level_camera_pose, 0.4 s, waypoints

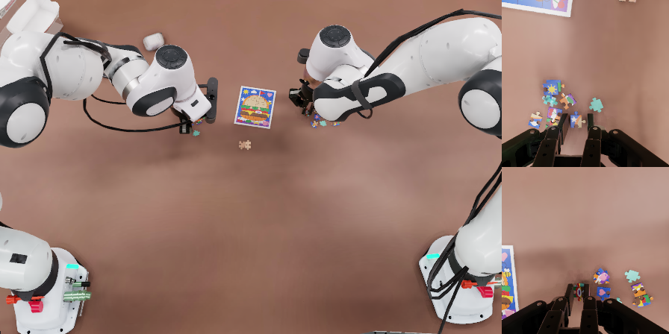R 166 1276 645, -6 100 0, 99 6 -11, 17. L -180 1289 606, 0 100 0, -1 0 -100, 25. Camera 1302, 0 94 34, 100 0 0
R542819411494600500599506489017 L455822402500600500499500400025

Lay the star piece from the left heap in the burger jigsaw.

L455822402500600500500500400019
